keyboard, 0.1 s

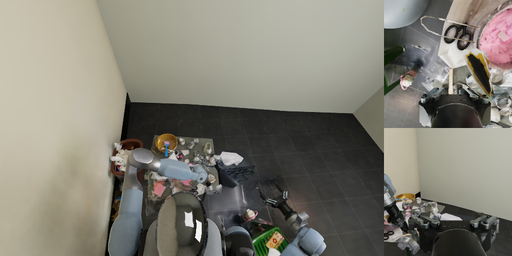R 451 951 351, -34 25 91, 93 -4 36, 103. L 160 1218 466, 31 93 19, -53 0 85, 18. Camera 1253, 3 78 62, 100 -3 0

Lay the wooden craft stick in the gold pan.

L> d2 f5 w2
